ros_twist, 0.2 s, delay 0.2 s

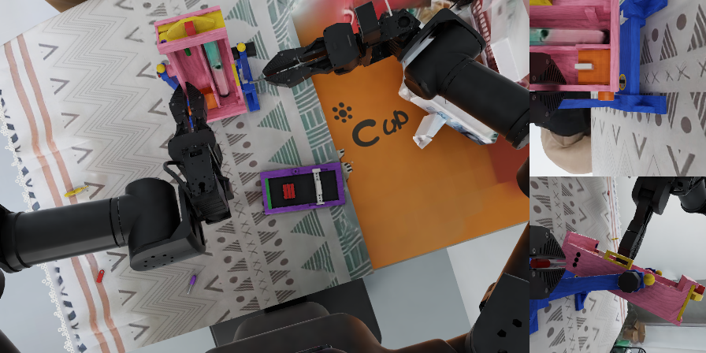R 458 -136 98, 3 96 -27, 99 -6 -10, 11. L 466 34 139, 87 -4 -49, 5 100 0, 7. Camera 271 -55 808, -1 -1 -100, -31 -95 1

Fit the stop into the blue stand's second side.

right_twist: {linear: {x: -0.002, y: 0.003, z: 0.001}, angular: {x: 0.00, y: 0.00, z: 0.00}}
right_gripper: {position: 0.000}
left_twist: {linear: {x: 0.000, y: 0.000, z: 0.000}, angular: {x: 0.00, y: 0.00, z: 0.00}}
left_gripper: {position: 0.000}
